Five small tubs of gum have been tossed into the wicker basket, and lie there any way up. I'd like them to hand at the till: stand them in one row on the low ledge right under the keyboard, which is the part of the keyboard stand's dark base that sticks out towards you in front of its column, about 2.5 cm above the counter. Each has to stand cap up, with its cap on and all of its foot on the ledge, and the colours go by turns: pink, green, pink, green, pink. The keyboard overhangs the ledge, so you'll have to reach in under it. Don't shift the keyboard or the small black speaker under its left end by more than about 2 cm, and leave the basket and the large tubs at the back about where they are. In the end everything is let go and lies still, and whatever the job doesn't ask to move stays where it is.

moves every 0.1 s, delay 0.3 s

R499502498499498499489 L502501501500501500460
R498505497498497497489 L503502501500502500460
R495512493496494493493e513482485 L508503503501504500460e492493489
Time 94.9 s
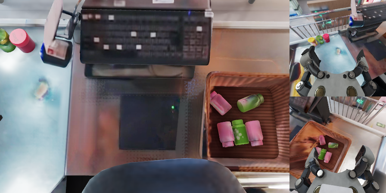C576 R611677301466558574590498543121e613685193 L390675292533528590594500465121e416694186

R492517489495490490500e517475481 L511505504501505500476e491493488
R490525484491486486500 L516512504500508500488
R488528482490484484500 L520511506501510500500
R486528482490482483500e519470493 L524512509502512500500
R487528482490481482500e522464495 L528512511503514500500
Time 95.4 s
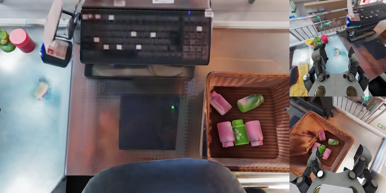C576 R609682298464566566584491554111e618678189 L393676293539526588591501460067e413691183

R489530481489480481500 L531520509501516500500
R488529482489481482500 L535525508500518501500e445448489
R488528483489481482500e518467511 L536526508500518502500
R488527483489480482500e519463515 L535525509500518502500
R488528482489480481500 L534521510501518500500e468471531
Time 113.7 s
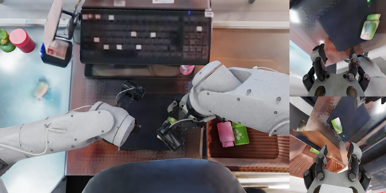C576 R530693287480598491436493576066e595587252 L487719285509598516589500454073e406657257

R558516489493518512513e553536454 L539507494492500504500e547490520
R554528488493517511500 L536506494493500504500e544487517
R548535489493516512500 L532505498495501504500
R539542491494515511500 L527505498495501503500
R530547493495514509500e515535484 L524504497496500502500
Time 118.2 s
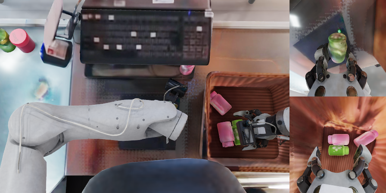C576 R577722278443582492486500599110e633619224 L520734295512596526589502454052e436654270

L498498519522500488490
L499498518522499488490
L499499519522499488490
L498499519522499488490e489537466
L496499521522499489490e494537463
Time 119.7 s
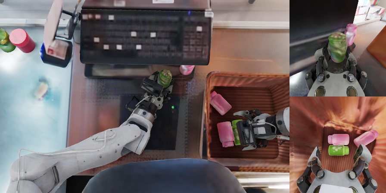C576 R577722278443582492486500599110e633619224 L519726329545509589589500455052e425687242

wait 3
R496508500501500498500 L502501504
R493515500501500495500 L504501508
R488523497500500496500e493497522 L507502516
R486528496500499497500e490498528 L510502523
R490530492498498497500 L510502524
R490528493 L509501522
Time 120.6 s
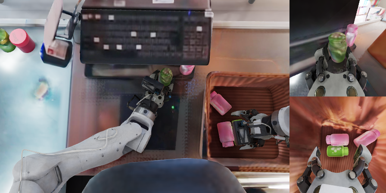C576 R575726279447584494487499599110e632620227 L520727332545509589589499455052e428687242

R493523495 L506502517
R495517496 L504502513
R497509498500500500461 L502502508
R499504498500500500461 L501501504
R500501498500500500473 L500500502
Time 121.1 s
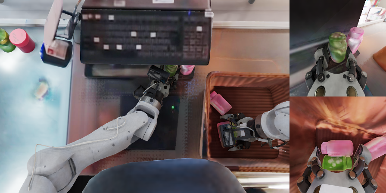C576 R571738278449586493486500599110e629622237 L525728341545509589589499455052e436686246

R500501498500500500474
R500501498500500500474
R500502498
R500502498
R500501499
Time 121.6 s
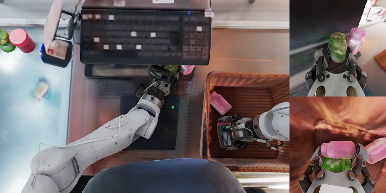C576 R570739278449586493486500599098e629622239 L526729342545509589589499455052e438686247

R500501499
R500501498
R501498499 L499500500500500501514
R503495499 L499500500500500501506
R502484500499500500490 L499500500
R501474502498501500490
R497460504497503501490 L498501497
R494451504496504501490 L497501495
R489443505494504501490e489459495 L491499485
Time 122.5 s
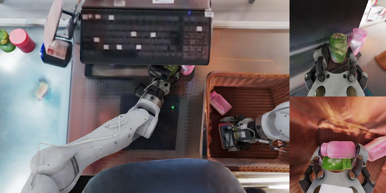C576 R571735276450586491486502599098e629620236 L525729343544509589590500455058e438686247

R487439504492504501490e478447503 L485497476500501500500
R486439503491504499490 L472494472502505499500
R484440502490505499490 L461490472504507500500
R478448503489505499490 L445486479507510500507
R472457504489505498490 L440482484509514500507
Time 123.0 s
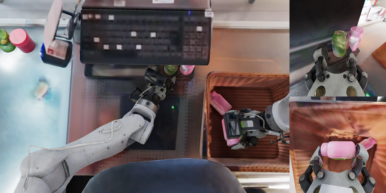C576 R565709276445582483495516599098e624604233 L521727336546508588589500454057e429686244

R462469505487506498490 L436481489511515501505e447477480
R456478505485506498490 L441477489512516500500e457477481
R438481505481508504490e482508534 L455474480512516500500
R430487507480509503490e459500544 L470471471513518501500
R434498505480508500490 L492464458514521500500
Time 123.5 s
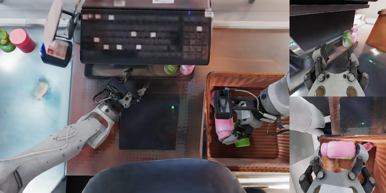C576 R552688277444578473507537593098e606585239 L495717326567494574574508434064e402677237

R437502504479508500490 L503461450515522500500
R441504503479508500490e467519536 L511458445515523499500
R443504502480508500490e486531532 L511458446515523499500e487486491
R451499501483507503490 L510463453513520500500e490490492
R460500501487505502490 L507468461511516499500
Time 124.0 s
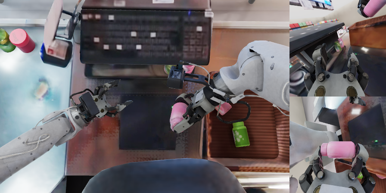C576 R521682281433563461519566573098e590586255 L486702309587480545549525417064e389666232

R474501501492504501490e499520513 L505478473507511499500
R483501500495502501490e507518509 L503486484505507500500
R492498501497501502490 L501494492503503500500
R496498501 L500497498
R498499500
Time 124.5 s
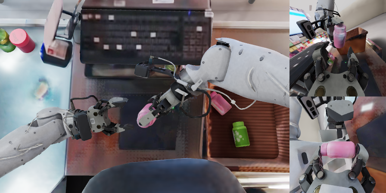C576 R499683282428551453527583549098e584598267 L491684286596473508520544412064e385660230

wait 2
L508497499
L515495499499500499500
L524491500
L528490502
L524490501
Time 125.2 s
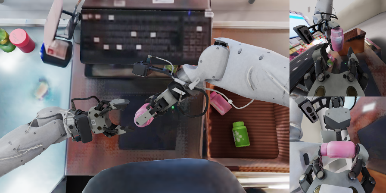C576 R498683282427550453526584548098e585600268 L493683284596473506518545412064e385660230

L518493501
L510496501500500500469
L504497500500500500469
L501499500500500500480
L501499499500500500483
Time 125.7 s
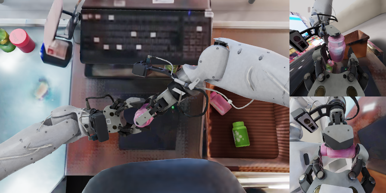C576 R498683282427550453526584548098e585600268 L503680285596473507519544412059e388663234

L501499499500500500483
L501499499500500499483
hold
hold
hold
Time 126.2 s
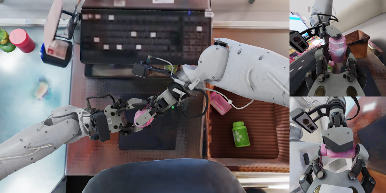C576 R498683281427550453526584548098e585600268 L504679285596473507519544412051e388663234

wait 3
R500499501500500500514
R501499501500500500511
R502499501500500500508
R504500500
R512495504501499499500e515504497 L500502503499499501490
R519491507e520504494 L500503505499497501490
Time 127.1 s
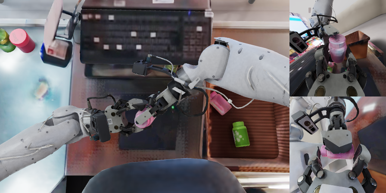C576 R497682282427549453526584548107e586600268 L504679284596472507519544412051e388663234

R532489509505497500500 L500505509496494500490
R543490507509495499500 L500508511494491500490
R555493505514493497500 L500512516492488500490
R562496501517491496500e545500471 L499514519490485500490
R565504497519489496500e551510467 L500517522489483500490
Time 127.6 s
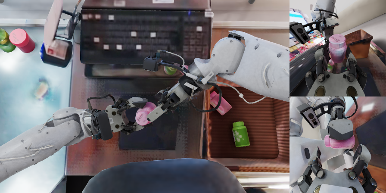C576 R505679284428551453525582551107e592601266 L504680286595473512523542412051e388664233

R563510494520489499500 L501519523488482500490
R561519492519489498500 L502523525487481500490
R560525492519490497500 L502526526487481500490
R557531491519490497500e546544458 L503532528487482500490
R554534491518490498500e543555455 L502536530487482500490e524528495
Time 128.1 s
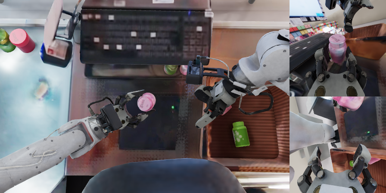C576 R539682285441571461516557580107e614603249 L504690299586479546551525417051e390669230

R548540491518490500500 L502541533487481500490e529531495
R544545490519492496500 L501543535488481500490
R523527492511497497500 L501526520493489500490
R503506494 L500508506498497500490
L499501501
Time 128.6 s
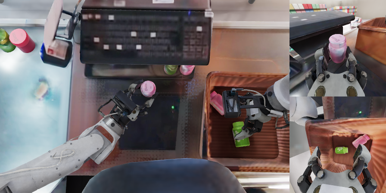C576 R568700282454586479501524597107e632622230 L505708315565494576576508436051e400680228

hold
hold
hold
hold
hold
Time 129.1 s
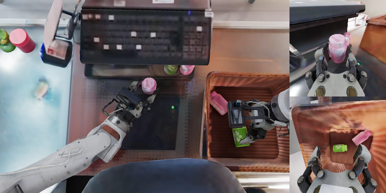C576 R571704280455588484501519598107e635630222 L505712318560497580580506440051e404684229

R514521499506497496500 L498515514496494500490
R516520499506494500500 L498515514496494500490
R521527493506490504500e491445507 L499521518494491500490
R532528497510489501500e495459500 L497524522494490500490
R540536493511490498500e500482489 L499523520494492500490
R530529491507493498500e501492491 L498515514496494500490
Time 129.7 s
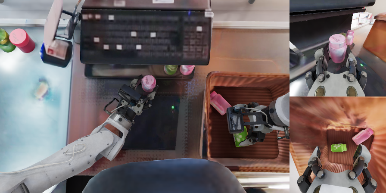C576 R573711280457589488497512599107e635630221 L505717322554501584584504446051e408686229

R514517494503497499500 L499508509498497500490
R505506499 L500503504
R501502500 L499501502
Re499496502
Re499495502
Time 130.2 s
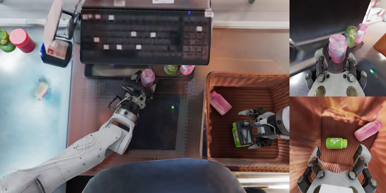C576 R583722279459591494485500599107e635622220 L504725329545507589589500455051e415689231

R502500499
hold
hold
hold
hold
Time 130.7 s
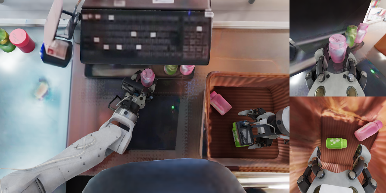C576 R583722279459591494486500599107e634621220 L504725330545508589589500455051e415689231

R501507499 L502500504
R501514498500501500500 L504501508
R500524497e499507509 L508501515501500500490
R500530497499501501500e498508513 L511502521502500500490
R502532494 L511501522
R501530495 L510501520
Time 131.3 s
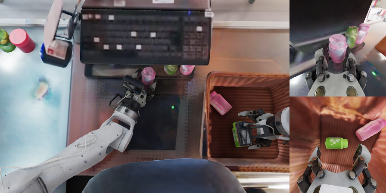C576 R583725279459591495486499599107e634623221 L505725332545507589589500455051e417689232

R500523495e494497520 L507502515
R501517495e493492520 L505503511
R502509496498500499463 L503503507
R502504497499500499463 L502501503
R501501500500500500474
